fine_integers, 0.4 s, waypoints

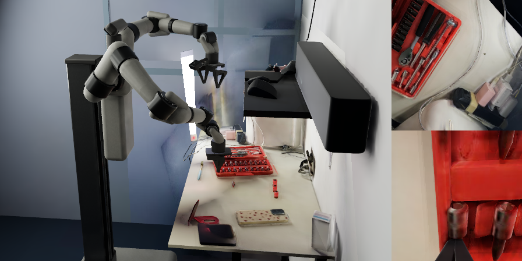R 403 -35 22, 0 0 -100, 99 17 0, 0. L 355 175 339, -3 1 -100, -70 71 2, 89. Camera 489 -1752 825, -10 93 -34, 99 10 0
40271,-3496,2201,20244,24019,-59,0,35455,17492,33898,11790,-28896,-282,8916

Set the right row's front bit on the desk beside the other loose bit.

40354,-3771,3719,20220,23948,2,0,35449,17504,33888,11792,-28900,-288,8916
